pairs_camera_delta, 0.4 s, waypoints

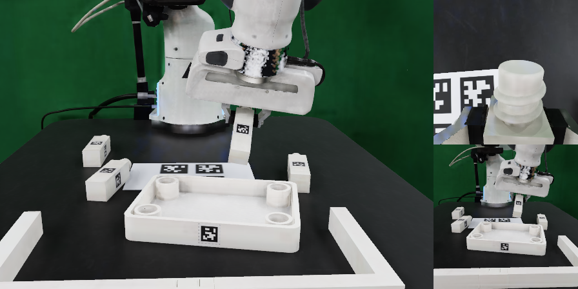R 45 -44 752, -12 75 65, 99 15 2, 30. Camera 261, 1 -96 -28

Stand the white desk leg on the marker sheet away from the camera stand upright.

position x=-24 y=-20 z=-31 rotation rx=+25.3 ry=-2.8 rz=-0.4 grip=-30
